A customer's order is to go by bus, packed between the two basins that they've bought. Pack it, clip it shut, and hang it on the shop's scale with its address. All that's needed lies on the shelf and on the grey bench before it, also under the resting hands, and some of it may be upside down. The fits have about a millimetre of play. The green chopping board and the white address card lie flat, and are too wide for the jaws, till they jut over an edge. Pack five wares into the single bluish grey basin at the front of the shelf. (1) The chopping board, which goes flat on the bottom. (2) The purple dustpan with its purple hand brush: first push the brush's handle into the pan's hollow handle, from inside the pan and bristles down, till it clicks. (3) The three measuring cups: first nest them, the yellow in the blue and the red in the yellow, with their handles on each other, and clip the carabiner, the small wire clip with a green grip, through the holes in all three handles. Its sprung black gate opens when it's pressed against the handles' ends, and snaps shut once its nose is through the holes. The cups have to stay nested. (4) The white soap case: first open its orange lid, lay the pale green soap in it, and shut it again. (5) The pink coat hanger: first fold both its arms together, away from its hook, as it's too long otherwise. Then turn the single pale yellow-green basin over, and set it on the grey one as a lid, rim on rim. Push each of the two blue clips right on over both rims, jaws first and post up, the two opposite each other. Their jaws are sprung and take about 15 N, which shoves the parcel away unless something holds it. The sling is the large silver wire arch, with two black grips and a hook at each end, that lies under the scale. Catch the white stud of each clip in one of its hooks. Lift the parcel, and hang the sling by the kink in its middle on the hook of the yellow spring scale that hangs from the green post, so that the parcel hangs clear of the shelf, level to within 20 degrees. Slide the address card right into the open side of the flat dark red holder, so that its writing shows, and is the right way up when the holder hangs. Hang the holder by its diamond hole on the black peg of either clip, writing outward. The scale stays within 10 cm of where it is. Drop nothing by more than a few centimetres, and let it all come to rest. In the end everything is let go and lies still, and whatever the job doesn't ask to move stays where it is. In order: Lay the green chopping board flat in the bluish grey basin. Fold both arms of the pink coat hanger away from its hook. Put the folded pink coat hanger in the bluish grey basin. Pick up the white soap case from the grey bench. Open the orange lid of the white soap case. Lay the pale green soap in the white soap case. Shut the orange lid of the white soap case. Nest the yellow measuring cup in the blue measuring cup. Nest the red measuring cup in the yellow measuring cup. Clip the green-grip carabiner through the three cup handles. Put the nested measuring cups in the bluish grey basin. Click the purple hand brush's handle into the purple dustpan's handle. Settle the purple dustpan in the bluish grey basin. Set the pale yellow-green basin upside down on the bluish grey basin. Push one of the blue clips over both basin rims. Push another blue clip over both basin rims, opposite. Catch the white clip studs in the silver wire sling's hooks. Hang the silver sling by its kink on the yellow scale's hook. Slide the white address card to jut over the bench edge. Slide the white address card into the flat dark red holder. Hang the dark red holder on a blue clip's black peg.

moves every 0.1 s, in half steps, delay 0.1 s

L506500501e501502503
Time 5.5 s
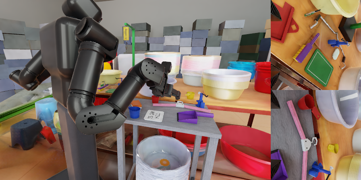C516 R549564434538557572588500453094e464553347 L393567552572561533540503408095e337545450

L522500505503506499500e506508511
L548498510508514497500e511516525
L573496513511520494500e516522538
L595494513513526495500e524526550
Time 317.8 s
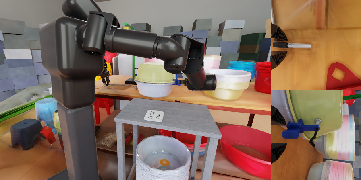C516 R587553490491523597600500509036e537504376 L424587602508596525404501528012e367495538

L502502501500500500489
L502502501500500500488
L501502498500500500488
L501490498
L503478499
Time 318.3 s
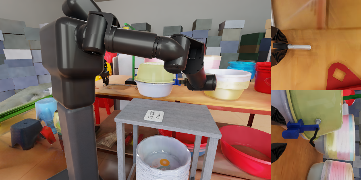C516 R587553490491523597600500509036e537504376 L424587602507597525404500528012e367495539

L504468502
L505472502
L505474502
L504470502
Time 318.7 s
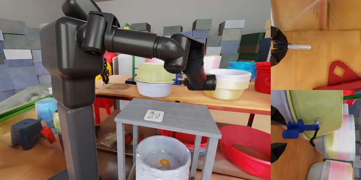C516 R587553490491523597600500509036e537504376 L424582602507597525404500528012e366494538

L505466504
L505474504
L505486502
L504492502
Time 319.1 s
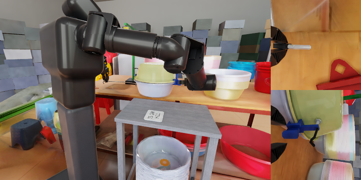C516 R587553490491523597600500509036e537504376 L424578602507597525404500528012e366492538

L502494501
L504496502
L504496502
L504496502
L504496502
L504496502
L504496502
L504496502
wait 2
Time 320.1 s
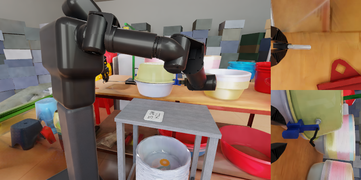C516 R587553490491523597600500509036e537504374 L424578602508597525404500528012e366492538

hold
R488486503505514498500
R474474508511530496500
R452466509512530497500
R445464511512530499500
R448462508512530499495
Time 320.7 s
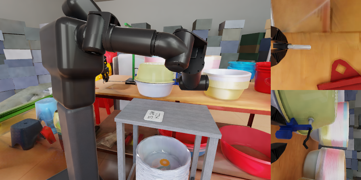C516 R582547491518516597598496483036e536501366 L424577602508596525404500528012e366492538

R445462506512530499495
R446460503512530499494
R445460502512530499500
R444462499511532500500
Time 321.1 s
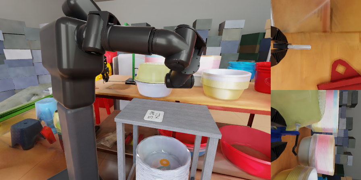C516 R574538491542507590591496458031e535500362 L424577602508596525404500528012e366492538

R442464498511532500500
R439462499509530500500
R440460498509530500500
R462474501507516499500
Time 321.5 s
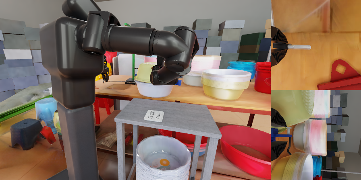C516 R564530489565501576576499435030e536501364 L424577602508596525404500528012e366492538

R482494505
hold
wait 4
L503492508504498500490
L507486518508496497490
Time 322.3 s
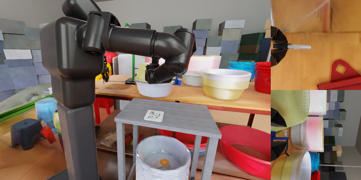C516 R561529490565500576576500435030e536502366 L424577602508596526404500527012e365492538

L509482524509496495490
L507482523508494497490
L508482521508494497490
L508482521511496496490
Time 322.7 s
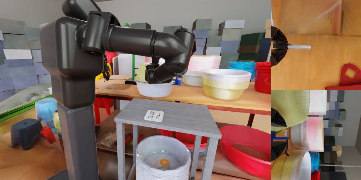C516 R561529490565500576576500435030e536502366 L427573607510594532403502524012e365492538

L506484520510496498490
L509482515506496496490
L511478514507498494490
L512476512508498492490
